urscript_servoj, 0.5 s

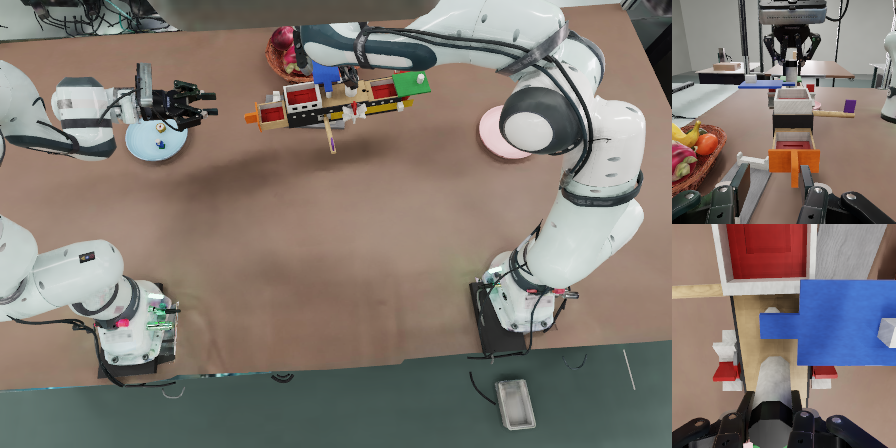R joints 31 28 19 -78 -21 92 -42, 490 -108 292, 2 -31 -95, 100 10 -1, 31. L joints 15 6 -19 -140 -90 108 146, 469 262 254, 12 -97 -23, -99 -12 2, 42. Camera -203 -15 1121, 34 -2 -94, -8 -100 -1
servoj([0.5472, 0.4891, 0.3268, -1.3632, -0.3730, 1.5990, -0.7373]) # right
rq_move(163) # right
servoj([0.2583, 0.1028, -0.3261, -2.4513, -1.5725, 1.8909, 2.5543]) # left
rq_move(129) # left

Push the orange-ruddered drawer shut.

rq_move(255) # right
servoj([0.2195, 0.1536, -0.3187, -2.4718, -1.5899, 1.9146, 2.6348]) # left
rq_move(130) # left
